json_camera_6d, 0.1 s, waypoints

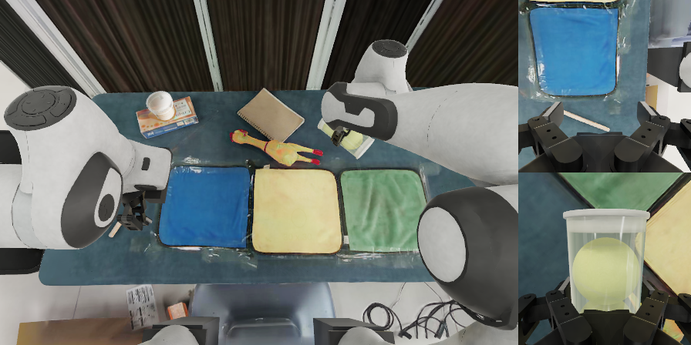R 264 -115 861, 0 42 91, -71 64 -29, 70. L -231 58 593, -1 39 92, -3 92 -39, 85. Camera 877, -1 -41 -91
{"right": {"position": [0.264, -0.115, 0.861], "rotation": [0.699, 0.648, -0.301, -0.715, 0.636, -0.291], "gripper": 0.070}, "left": {"position": [-0.231, 0.058, 0.593], "rotation": [1.000, 0.030, -0.001, -0.028, 0.920, -0.392], "gripper": 0.085}}

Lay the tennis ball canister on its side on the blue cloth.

{"right": {"position": [0.244, -0.106, 0.857], "rotation": [0.707, 0.642, -0.298, -0.708, 0.646, -0.286], "gripper": 0.030}, "left": {"position": [-0.231, 0.058, 0.593], "rotation": [1.000, 0.030, -0.001, -0.028, 0.920, -0.392], "gripper": 0.085}}
